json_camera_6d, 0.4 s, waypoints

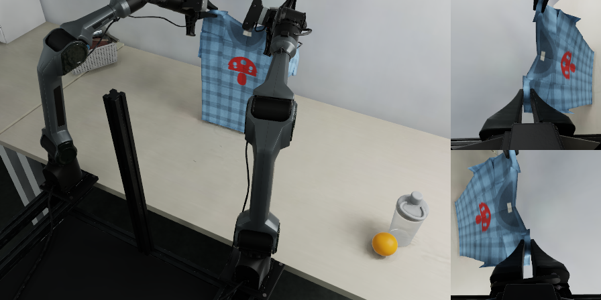R 141 -338 1208, 0 -22 97, 42 -88 -20, 12. L -37 -400 1278, 75 4 65, -12 99 7, 12. Camera 955, 0 -74 -67
{"right": {"position": [0.141, -0.338, 1.208], "rotation": [-0.906, -0.411, -0.095, 0.422, -0.884, -0.203], "gripper": 0.012}, "left": {"position": [-0.037, -0.400, 1.278], "rotation": [0.646, 0.130, -0.752, -0.116, 0.991, 0.071], "gripper": 0.012}}

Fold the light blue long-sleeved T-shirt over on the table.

{"right": {"position": [0.141, -0.339, 1.206], "rotation": [-0.904, -0.416, -0.096, 0.427, -0.880, -0.206], "gripper": 0.000}, "left": {"position": [-0.036, -0.403, 1.275], "rotation": [0.644, 0.126, -0.755, -0.100, 0.992, 0.079], "gripper": 0.000}}
